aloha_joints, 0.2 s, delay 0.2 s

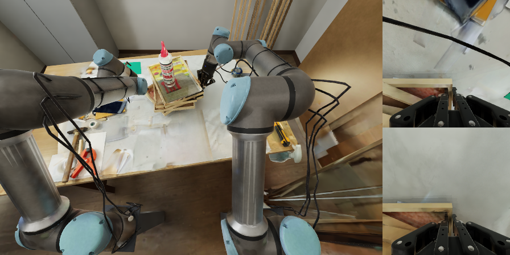R joints 94 -39 58 -97 -74 -130, 730 -50 44, -22 25 -94, -74 -67 0, 10. L joints 85 -53 96 -151 -107 41, 718 295 44, 27 -32 -91, 75 66 0, 10. Camera 74 -3 761, 47 2 -88, 2 -100 -1
[1.478, -0.932, 1.674, -2.627, -1.865, 0.712, 0.12, 1.638, -0.676, 1.012, -1.691, -1.299, -2.266, 0.12]

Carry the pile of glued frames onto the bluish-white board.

[1.481, -0.902, 1.677, -2.662, -1.865, 0.714, 0.01, 1.639, -0.652, 1.021, -1.721, -1.298, -2.265, 0.00]
